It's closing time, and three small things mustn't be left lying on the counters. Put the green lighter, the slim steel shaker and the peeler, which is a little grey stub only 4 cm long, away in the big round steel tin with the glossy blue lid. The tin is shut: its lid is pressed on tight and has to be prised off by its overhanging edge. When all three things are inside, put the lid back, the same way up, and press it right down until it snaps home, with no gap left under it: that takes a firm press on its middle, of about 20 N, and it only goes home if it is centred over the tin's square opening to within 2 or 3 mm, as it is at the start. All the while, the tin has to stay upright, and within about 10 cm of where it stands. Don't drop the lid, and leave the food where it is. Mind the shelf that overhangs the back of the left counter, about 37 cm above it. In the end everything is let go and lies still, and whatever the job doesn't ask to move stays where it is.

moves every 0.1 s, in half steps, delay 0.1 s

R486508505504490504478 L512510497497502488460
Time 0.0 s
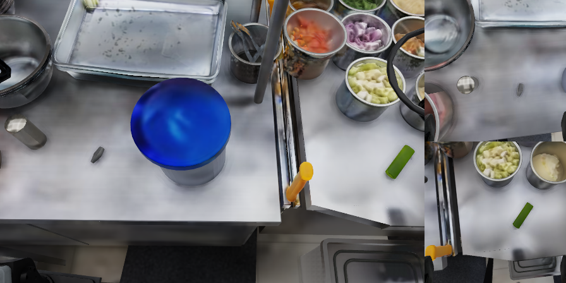C566 R577589304507586550599500486098 L416589320506588548600498492098

R471516508506480506478 L522518496496502478460
R451522514511466509488 L538530493493504464460
R437518517517458511500 L548532492494504454479
R428516522523450512500 L554528494496504448489
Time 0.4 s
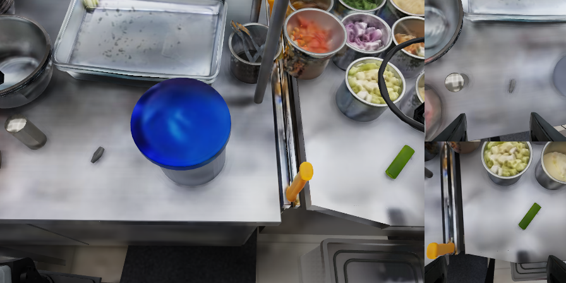C566 R574594305501586551600503494077 L419594319514589544599489491044

R424516524525446514500 L560524493498506444500
R422514526525446516500 L562522495497506442500
R420512528525444516500 L562522495497506440500
R418512527527444516500 L562520495497506440500
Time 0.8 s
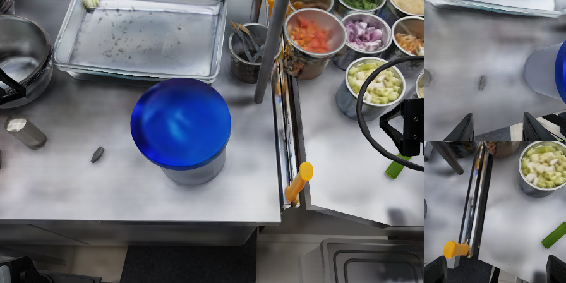C566 R563600308481581555598510519077 L426602318539584537592462491038

R420512524527444516500 L562516495499504440500
R420510522527444516500 L564514495499504440500
R420508522527444516500 L562512495499504440500
R418510523527444516500 L560510497499504440500
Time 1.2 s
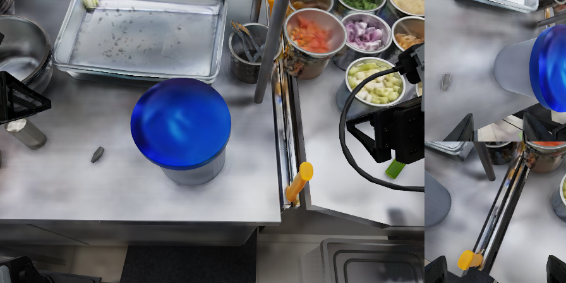C566 R553604310462574555589513544077 L434609316560573533579439492038

R417514521526444518500 L558508497499504438500
R419518520524444518500 L558508497499504438500
R421520520524446520500 L558506495499504438500
R421518518524446520500 L556504498499504438500
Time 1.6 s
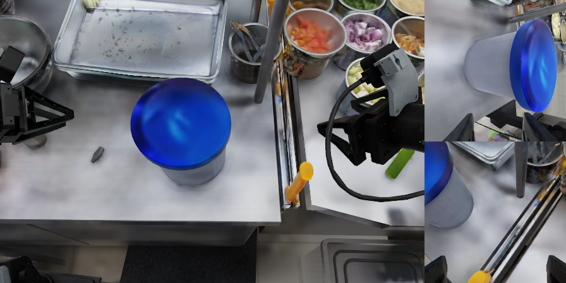C566 R544608313446567551577514563077 L440615315575559529563423495038

R421518516524446520500 L556502498499506438500
R421516516524444520500 L556502498499506438500
R421518514524444520500 L556502498499508436500
R423518510522444520500 L554502498497506436500
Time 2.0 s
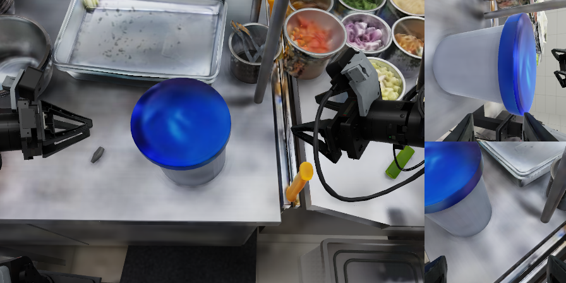C566 R534613316430559541558512581077 L447621313588539527541409499038

R422518508522446520500 L552498498499506436500
R422516506522446522500 L544488500504508444500
R428512506522448522500 L537472505510508451500
R446498504520460519500 L529462506513510461500
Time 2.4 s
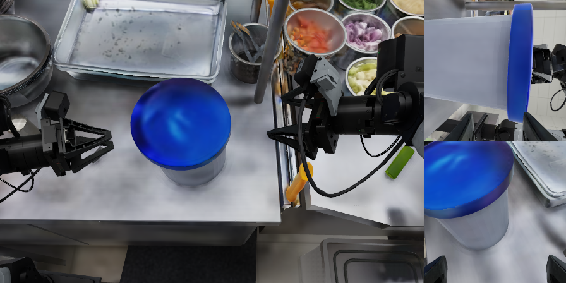C566 R524620318418551526535509593077 L453628312594519527518402506038

R452490504518466519500 L524466498510512469500
R456486502515470517500 L519466488510512477500
R456490502513470517500 L515462487513510485500
R462496499509474515500 L509460489515510491500
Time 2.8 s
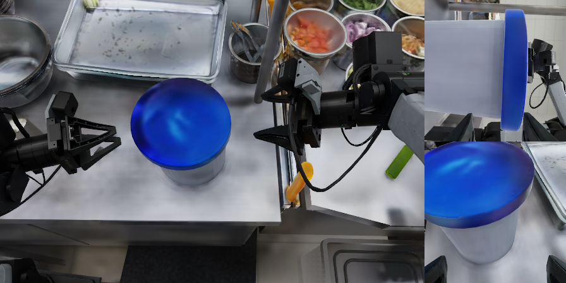C566 R517622320412545515518502598077 L455628313596506526504400507038

R472492496505480514500 L506466494514508495500
R473490494503482514500 L505482492508508497500
R473490494501482514500 L505492492502506498500
R473494492499482512500 L505496490502506500500
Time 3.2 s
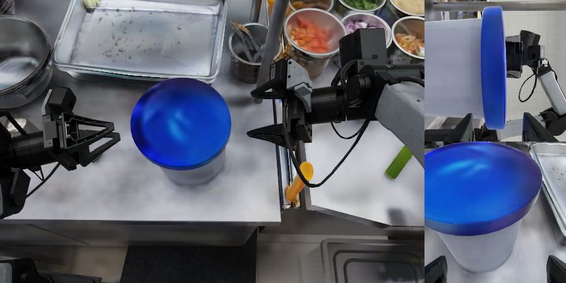C566 R515623321410543512511497599077 L456624313597503526503400501038

R473496490497482512500 L503498492
R475494490497484512500 L504500494
R479492488495488510500 L502500496
R485490487493490511500
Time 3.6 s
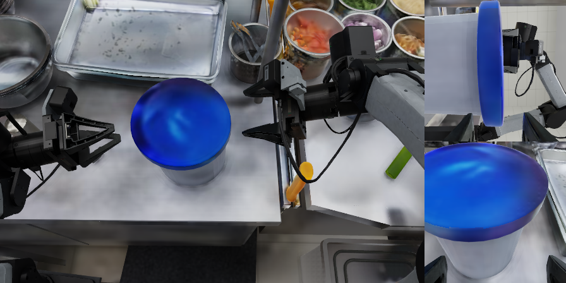C566 R512625322409541507505494600077 L456624312597503523502400501038

R487488487493492511500
R489488489491494509500
R489490487491496509500
R489490487491496509500
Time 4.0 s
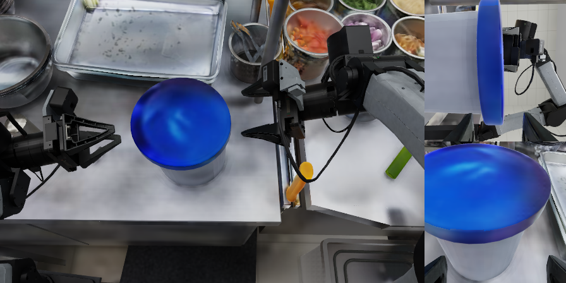C566 R512624322409541506503493600077 L456624312597503523503400501038

R491492489491496509500
R493494493493498507500
R498496496
hold
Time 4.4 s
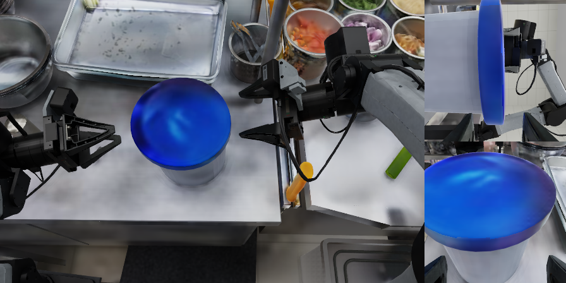C566 R511623320407538503502497600077 L456624312597503523503400501038

hold
hold
hold
R494502494 L514502503
R489504489 L530506502
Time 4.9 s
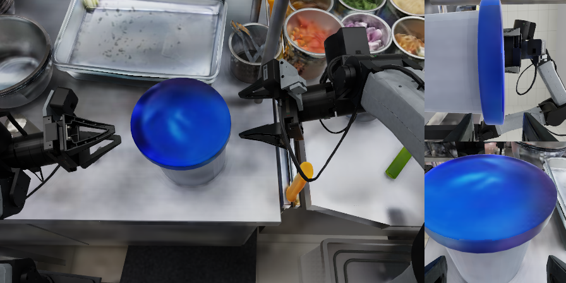C566 R510623320407537502502498600077 L456624312597503523503400501038

R485504489 L541506505
R485500491 L537508511
R490492497 L523506514496492498500
R494488498508502497500 L515500517498492498500
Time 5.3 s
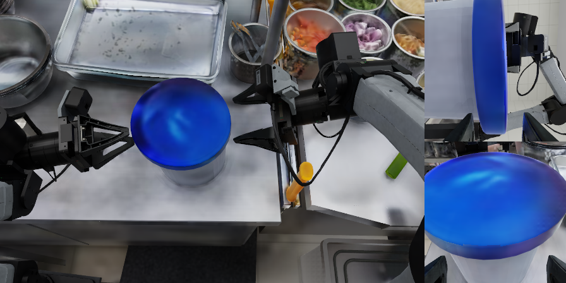C566 R507625319407537501501500600077 L463625311598503520503400500038

R496490498506502498500 L513498517498492498500
R498494498506502498500 L511498513498494498500
R498494498506502498500 L507494511498494498500
R498494498506502498500 L503490512
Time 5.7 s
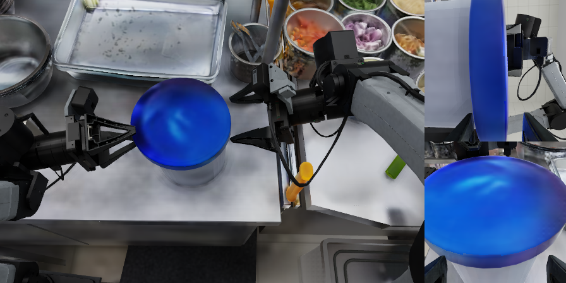C566 R507624319407536501500500600077 L465624312598503521503400501038

R498494496506502498500 L501484510
R498494496506502498500 L501478510
R500494496504504498500 L501480510
R502494498504504498500 L501482512
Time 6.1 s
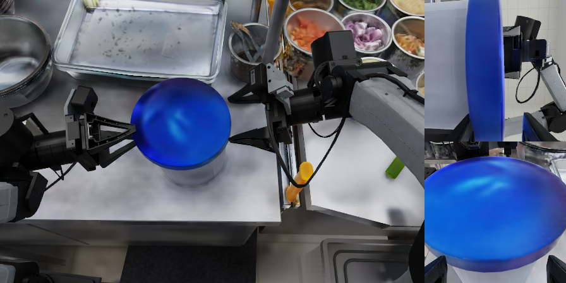C566 R506624318407536500500500600077 L465624312598503522503400502038

R504494498506504498500 L501482512
R504494500506502498500 L501482512
R504494498506502498500 L501482510
R504496500506502498500 L501482510506498500500
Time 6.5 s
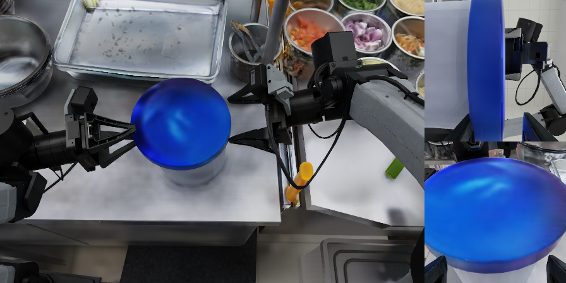C566 R506624318407536501501499600077 L465624312597503522503400504038

L501482510506498500500
R502504502 L501482510506498500500
R502506504 L501484508508500499500
R502506502 L500484506510500499500
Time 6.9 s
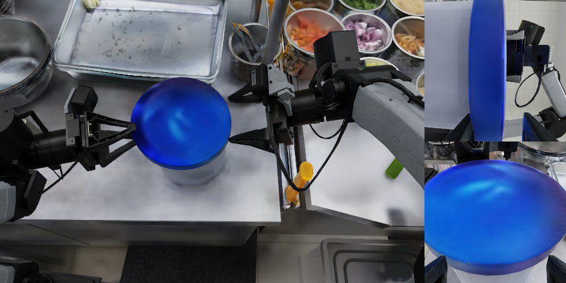C566 R506623318407536502501497600077 L465623312597504522503400505038

R502504502 L500486506510500499500
L500486504510500499500
L500486504508500499500
L500488504508500499500
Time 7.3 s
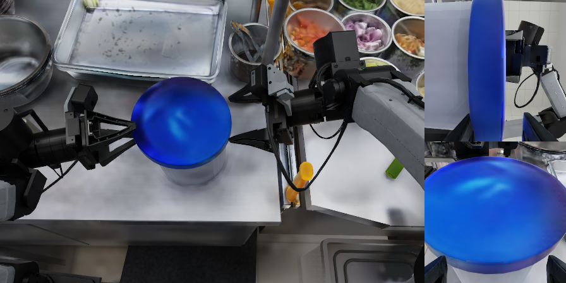C566 R506623318407537503502497600077 L465623313597504522503400505038

L500488502508500499500
L500490502508500499500
L500490500508500499500
L500490500508500499500
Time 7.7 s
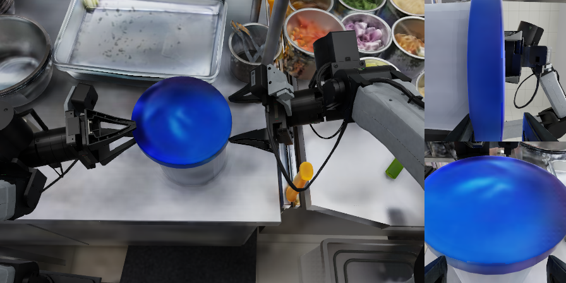C566 R506623318407537503502497600077 L465623313597504522503400505038

L498492502506500500500
L498492500
L498492500
L500494500
L500494500
L500494500
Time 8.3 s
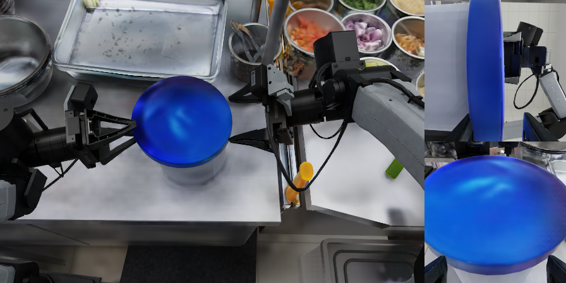C566 R506623318407537503502497600077 L465622313597503523503400504039

L500494500
L500494500
L500494500
L500496500
L500496500
hold
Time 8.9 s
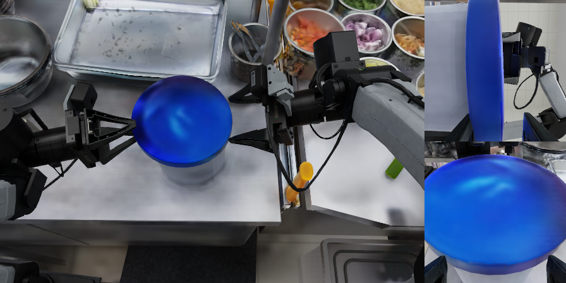C566 R506623318407537502502497600077 L465622313597503523502400503039

hold
hold
R483498489496496502500 L500500498502500500495
R466498481494492504500 L500502498502500500495
R453496470493490507500 L502504498502502500494
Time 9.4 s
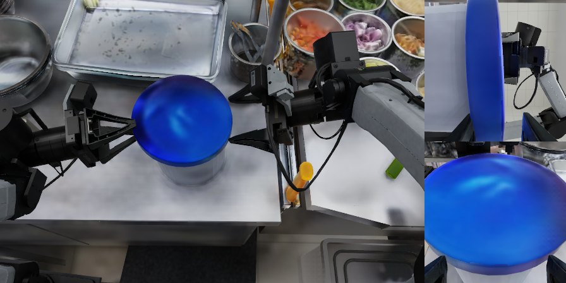C566 R506623318407537502501497600077 L465622313597503523502400502036

R447494462491486509500 L504508498
R438494451491482511500 L506510496500502500494
R431492441489478513500 L511510493498506500495
R431492437489478513500 L513510489498506500500
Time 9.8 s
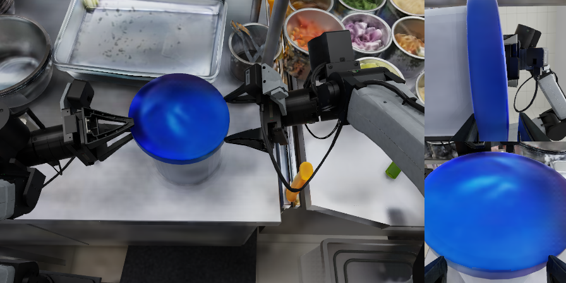C566 R504623318407537502502498600077 L464621314597502525502400501031

R435492437487478511500 L515508489498508500500
R443492436487478511500 L515512487496508500500
R443492438487478511500 L515516487494508500500
R454492448491480509500 L513530485488506501500
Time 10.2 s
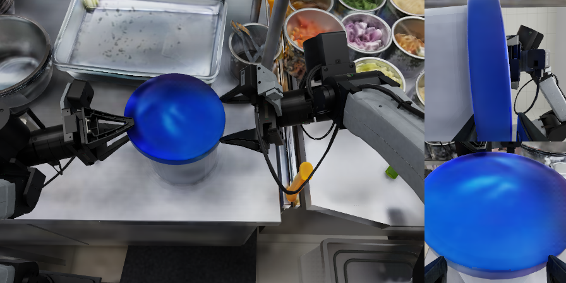C566 R502623318407536502502498600077 L464622315597502525502400501030

R460494455493484507500 L509544483482506501500
R467496461493486507500 L507552481476504502500
R471496466494488504500 L503558482470502502500
R471496466494488504500 L504556480480502504500
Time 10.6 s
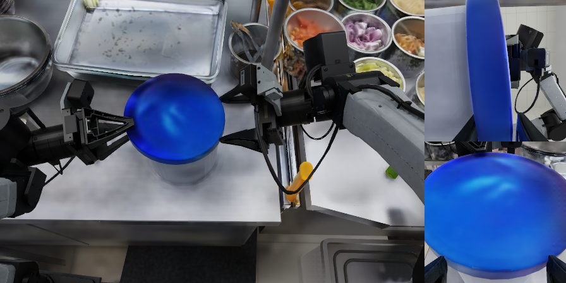C566 R502623318407536502502498600077 L464622315597502524502400499029

R471496464494488504500 L504556478489502507500
R471496464494488504500 L506554477499504510500
R471496464494488504500 L506552475505504512500
R473496466494488504500 L506550475509502511500
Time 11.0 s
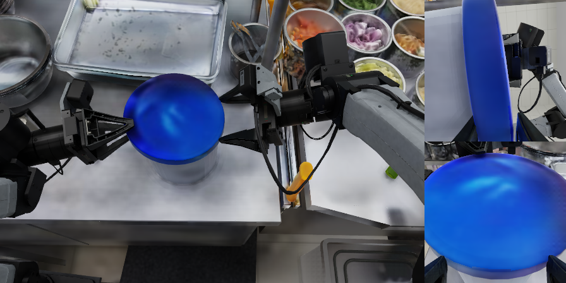C566 R502623318407536502502498600077 L464622315597502524503400494029

R473496466494488504500 L506550473511502513500
R473496466494488504500 L506550475505502510500
R473496468494490504500 L506548477499502508500
R473498468494490504500 L507546481480502504500
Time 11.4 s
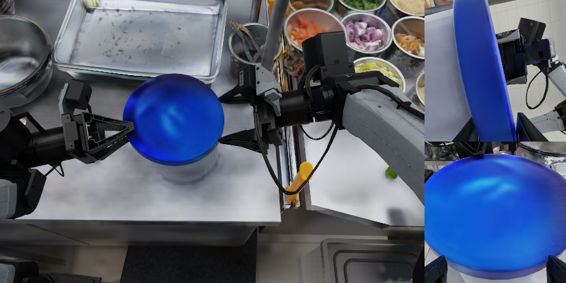C566 R502623318407536502501498600077 L464623314597502524506401484029

R475498468494490504500 L507546481468500501500
R482500475494492502500 L507540483464500499506
R490504481494496502500 L507536483462502497506
R499504488496498500500 L507532483462502497500
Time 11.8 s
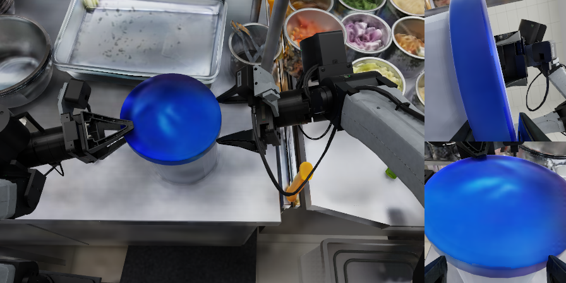C566 R501623317407536502500497600077 L464622314597502525506401484033

R504504494496500498500 L505532486462502497500
R504504496 L505534486464502499500
R510504497498502498500 L505528488466502499500
R514504501 L503522490468502497500
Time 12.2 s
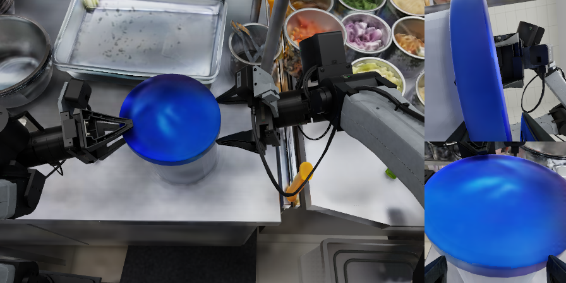C566 R500623317407536501500497600077 L464622314597501525504401489035

R518504505498504496500 L503518492468502497500
R518504505 L503520492472502496500
R516504505498506498500 L503520492476502498500
R517504507498506498500 L503522492480502500500
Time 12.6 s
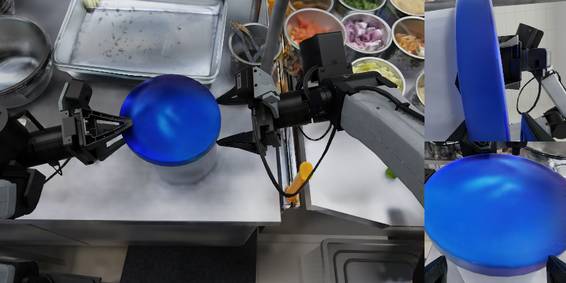C566 R501623317407536501499496600077 L464621314597501525502400495036

R517504507498506498500 L503522492482502499500
R517504507498506498500 L503522492482502499500
R517504507498506498500 L503522492482502501500
R515504507 L503522492484502501500
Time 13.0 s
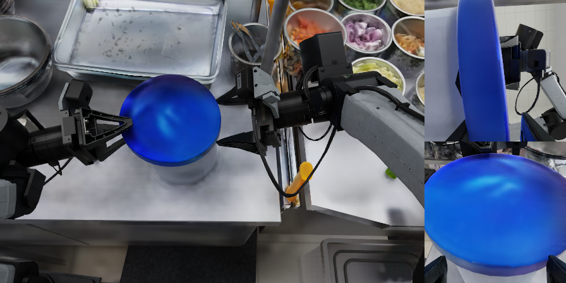C566 R501623316407536501499496600077 L464621314597501525502400497036

R512504505 L503522492486502501500
R508500505 L503522492484502501500
R507496507 L503524492484502501500
R503496508 L502524494484502501500
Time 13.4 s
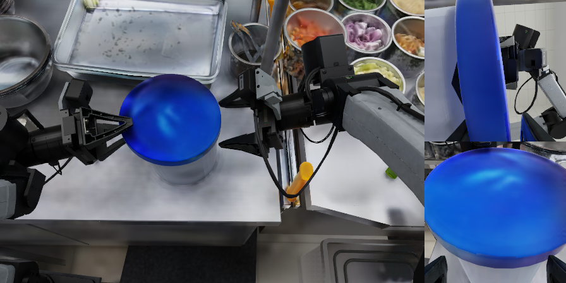C566 R502624316407537501501499600077 L465621314597501523502400496036

R503496508 L500524496484500501500
R500496506 L498524498484498501500
R500496506 L498524500484498501500
R500496504 L498522500488498501500
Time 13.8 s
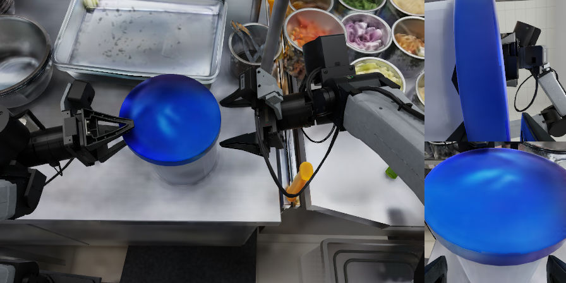C566 R502624316407537501501499600077 L465621313597501523502400498036

R500496504 L498518500490498501500
R500496504 L498514500492498501500
R500496504 L498512500494498500500
R500496502 L498510500
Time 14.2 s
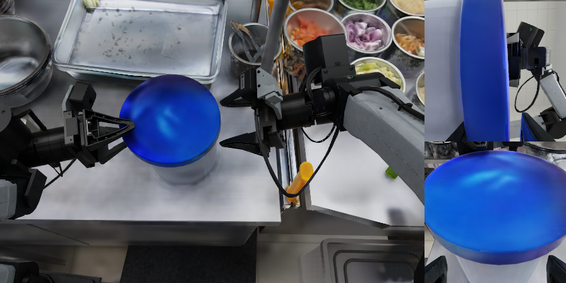C566 R502624317407537502501499600077 L465622313597502522502400501036

R500496502 L498508500
L498506500
L498506500
L498506498
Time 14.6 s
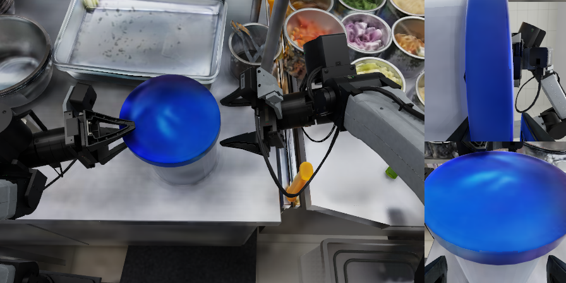C566 R502624317407537502501498600077 L465623313597503523502400502035

L498506498
L500506498
L500506498
L500506498
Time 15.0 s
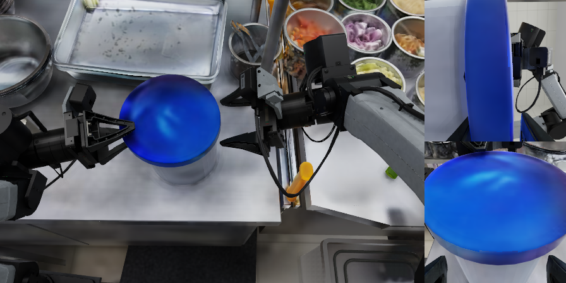C566 R502624317407537502501498600077 L465623313597502523502400501035

L500506500
L500506500
L500506500
L500504500
L500504500
R524484498500502500492 L500502500500500496492
R550466498500504500492 L500500500502500494492
R550466496500504500484 L500496500503500492484
R555480484496516500484 L500490498504500494484
R556498469492526501487 L500488498502500496485
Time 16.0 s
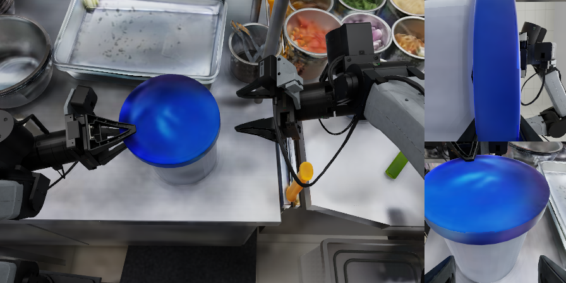C566 R510619320408538509507495600060 L465624313597500523500400501024

R562512467490538501494 L502488498502502498492
R569518482492546501500 L502488500502502498492
R568522495492548501500 L500476500504502498492
R568526501492550501500 L500464500
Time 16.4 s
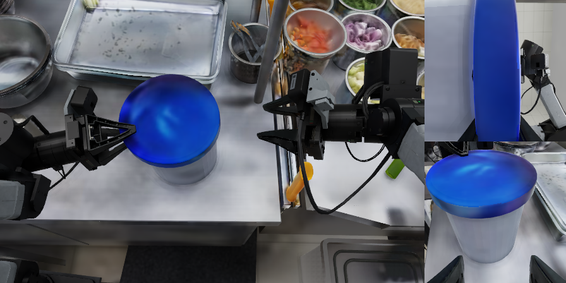C566 R520618314411538525526498597051 L465624313597500523499400502023

R568526503492550501500 L500452500
R568526501494550500500 L502440498508502499490
R570522500494550498500 L502446500512502499490
R570524498494552498500 L502456500512504499490
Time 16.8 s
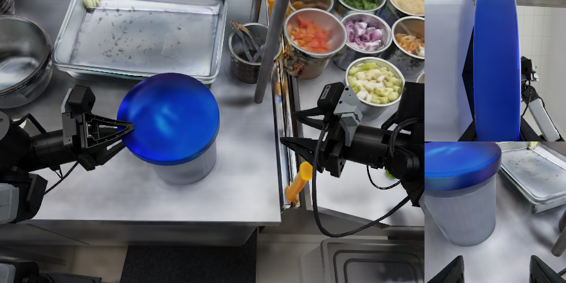C566 R531621313420539546550500587051 L464621313597500525499400506023

R572524498494552498500 L502468504512504499490
R572528498494552500500 L502466506516504499490
R574528500492552501500 L502464506518504501490
R576530498492552501500 L502464506518504501490
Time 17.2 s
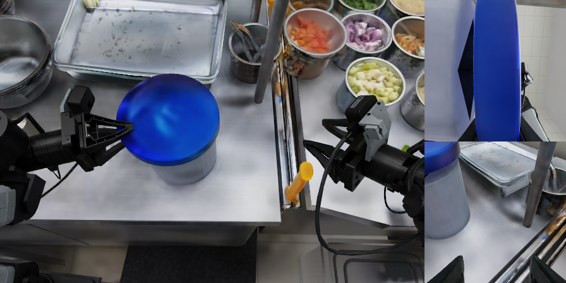C566 R542622312435540565571501570051 L464621312597501524499400508024

R576528496494554500500 L502466504518502501490
R578528496494554500500 L502474500516502499490
R578528496494554500500 L500488500510502499490
R580528496494554500500 L500492500508500499490
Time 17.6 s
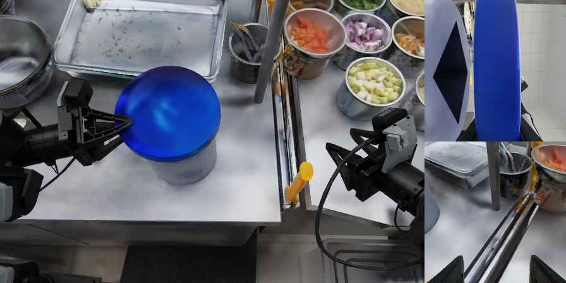C566 R554625311455541579587502549051 L465617313597499523499400503024

R580530494494554500500 L500496502
R582528493494554500500
R584528493494554498500
R584528493496556498500
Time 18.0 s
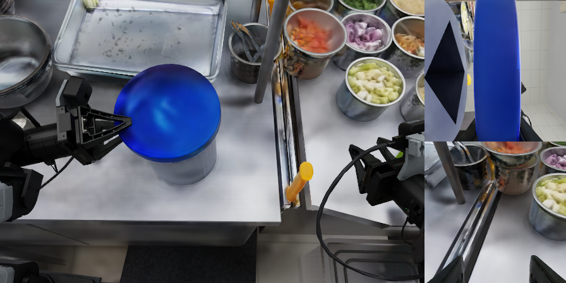C566 R565627309477543587597503524051 L465617313597499523499400500024

R580532492496556498500
R578532492496556498500
R576534492498558498500
R574536492498558498500
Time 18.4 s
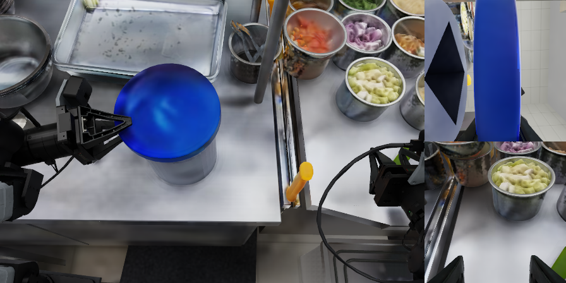C566 R576631308500546589600503498051 L465617313597498523499400499024

R566542493500560498500
R558542495500560498500
R550548498502558498500
R550548496502560496500
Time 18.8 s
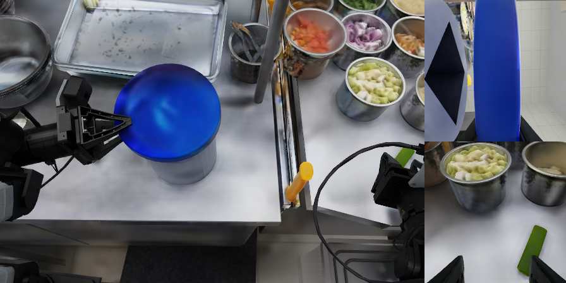C566 R584638307525549584595503470051 L465617313597498523499400500024

R542534497504548496500
R536526497506544494500
R530516498509540493500
R524522498507536493500
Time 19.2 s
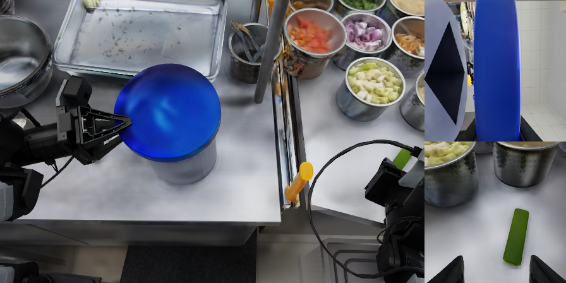C566 R588645307539552576588502453051 L465617313597498523499400500024

R522524494506534496500
R520512494508526495500
R516508497508522495500
R512510495508520495500
